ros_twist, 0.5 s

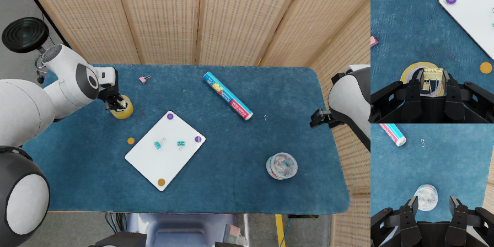R 513 -402 291, 0 0 -100, 13 -99 0, 50. L 608 316 111, 7 -27 -96, -97 -23 -1, 29. Camera 245 5 861, 37 3 -93, 10 -99 1

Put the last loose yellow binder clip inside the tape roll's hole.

right_twist: {linear: {x: 0.000, y: 0.000, z: 0.000}, angular: {x: 0.00, y: 0.00, z: 0.00}}
right_gripper: {position: 0.050}
left_twist: {linear: {x: 0.009, y: 0.015, z: 0.000}, angular: {x: -0.01, y: 0.00, z: -0.02}}
left_gripper: {position: 0.000}
